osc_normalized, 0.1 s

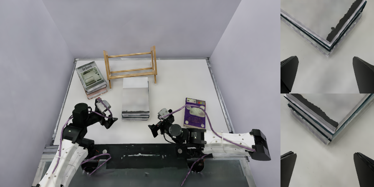R 144 -79 151, 73 61 -31, 65 -76 4, 85. L 183 168 173, 57 -73 -37, -79 -61 -3, 85. Camera -171 8 956, 52 0 -85, -1 -100 0

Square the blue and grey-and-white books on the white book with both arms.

[0.000, -0.002, 0.003, 0.007, -0.004, -0.013, -0.99, -0.001, 0.003, 0.002, -0.003, 0.000, 0.008, -0.99]
